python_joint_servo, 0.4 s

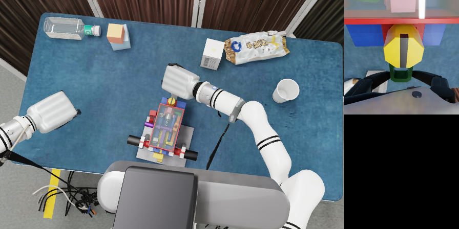R joints 59 -105 68 -46 -44 -36 -118, 519 2 120, 31 -4 -95, 13 99 0, 31, tips -10 73 129, -9 127 135, -15 88 81, -33 87 76, -52 92 73. L joints 7 -80 -98 -102 -114 53 248, 336 303 201, 1 0 -100, 72 -70 1, 0, tips -8 90 130, -5 112 139, 6 89 89, 23 90 84, 42 97 82. Camera 197 -20 1105, 21 3 -98, 13 -99 0
right.servo_j([1.035, -1.835, 1.186, -0.799, -0.773, -0.626, -2.063])
right.gripper.move(0.031)
right.move_thumb(-0.010, 0.073, 0.129)
right.move_index(-0.009, 0.127, 0.135)
right.move_middle(-0.015, 0.088, 0.081)
right.move_ring(-0.033, 0.087, 0.076)
right.move_little(-0.052, 0.092, 0.073)
left.servo_j([0.124, -1.402, -1.719, -1.783, -1.997, 0.924, 4.333])
left.gripper.move(0.000)
left.move_thumb(-0.008, 0.090, 0.130)
left.move_index(-0.005, 0.112, 0.139)
left.move_middle(0.006, 0.089, 0.089)
left.move_ring(0.023, 0.090, 0.084)
left.move_little(0.042, 0.097, 0.082)

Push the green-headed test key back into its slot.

right.servo_j([1.099, -1.853, 1.234, -0.658, -0.746, -0.692, -2.124])
right.gripper.move(0.000)
left.move_thumb(-0.008, 0.090, 0.131)
